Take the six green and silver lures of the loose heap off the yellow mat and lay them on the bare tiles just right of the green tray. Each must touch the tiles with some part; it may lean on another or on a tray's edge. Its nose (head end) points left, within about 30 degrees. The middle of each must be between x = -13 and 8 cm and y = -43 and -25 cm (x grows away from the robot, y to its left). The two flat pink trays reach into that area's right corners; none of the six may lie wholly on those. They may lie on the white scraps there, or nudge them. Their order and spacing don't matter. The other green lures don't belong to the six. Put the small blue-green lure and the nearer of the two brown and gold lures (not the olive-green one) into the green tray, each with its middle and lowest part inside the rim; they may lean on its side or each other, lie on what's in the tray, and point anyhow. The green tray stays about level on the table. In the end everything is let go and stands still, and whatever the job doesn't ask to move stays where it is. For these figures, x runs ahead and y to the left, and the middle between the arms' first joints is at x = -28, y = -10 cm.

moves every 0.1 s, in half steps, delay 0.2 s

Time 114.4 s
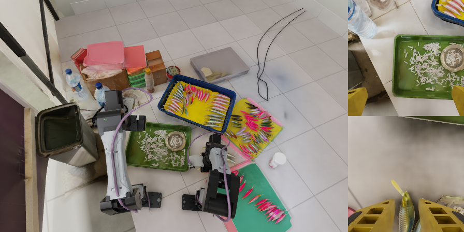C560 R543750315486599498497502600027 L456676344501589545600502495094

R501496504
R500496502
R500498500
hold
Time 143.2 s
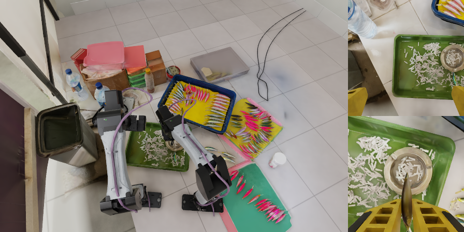C560 R505718346503596527599494512012 L456676344501589545600502495094

R474488471520506511500
R475498482522508512500
R474514484522508512500
R471532469520506511500
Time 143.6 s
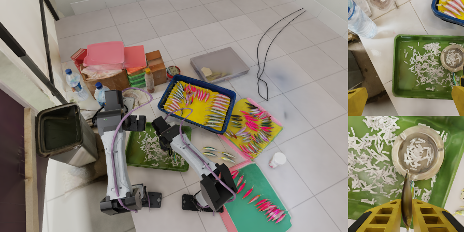C560 R502720336501597526599495513012 L456676344501589545600502495094

R474544486520506511500
R478550511522508514500
R481554529524510514500
R478532535524508514500
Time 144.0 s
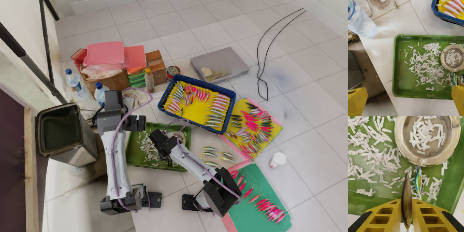C560 R501730326501597525599496514012 L456676344501589545600502495094

R473528538524506512500
R471526542524504512500
R476532537521504509500
R480522533519504507500
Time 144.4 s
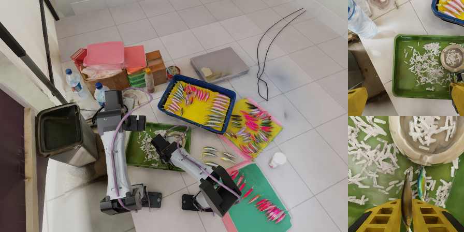C560 R501738325499596527599497511012 L456676344501589545600502495094

R478514535521504509500
R478510535521504509500
R482512534519504507500
R483510532517504507500
